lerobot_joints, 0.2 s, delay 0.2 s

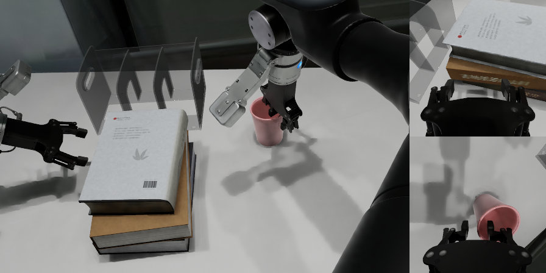R joints 81 26 -97 -55 -5 -8 62, 594 -191 82, 22 7 -97, 77 61 21, 29. L joints -33 42 30 -73 -14 17 -68, 509 177 97, 25 -76 -60, -95 -31 0, 67. Camera -12 -214 675, 67 19 -71, 12 -98 -15
{"right_j1.pos": 81.5, "right_j2.pos": 26.1, "right_j3.pos": -97.1, "right_j4.pos": -54.5, "right_j5.pos": -5.5, "right_j6.pos": -7.9, "right_j7.pos": 62.2, "right_grip.pos": 44, "left_j1.pos": -33.0, "left_j2.pos": 41.7, "left_j3.pos": 30.5, "left_j4.pos": -73.3, "left_j5.pos": -14.0, "left_j6.pos": 16.5, "left_j7.pos": -67.7, "left_grip.pos": 100}

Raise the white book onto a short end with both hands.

{"right_j1.pos": 83.6, "right_j2.pos": 27.1, "right_j3.pos": -96.2, "right_j4.pos": -56.4, "right_j5.pos": -4.2, "right_j6.pos": -7.3, "right_j7.pos": 64.8, "right_grip.pos": 50, "left_j1.pos": -33.0, "left_j2.pos": 41.7, "left_j3.pos": 30.5, "left_j4.pos": -73.3, "left_j5.pos": -14.0, "left_j6.pos": 16.5, "left_j7.pos": -67.7, "left_grip.pos": 100}
